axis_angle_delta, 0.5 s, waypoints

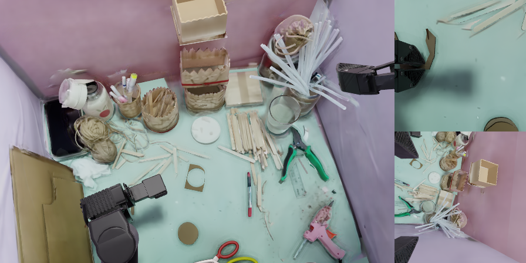R 370 -227 625, 54 9 -83, 15 -99 -1, 108. L 345 213 16, 0 -1 -100, -98 -18 0, 9. Camera 162 64 1104, 32 -8 -95, -24 -97 0

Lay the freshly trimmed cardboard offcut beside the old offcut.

left position: 0.1 0.0 0.1; rotation: 0.96 0.02 -0.29 0.9; gripper: 2.1
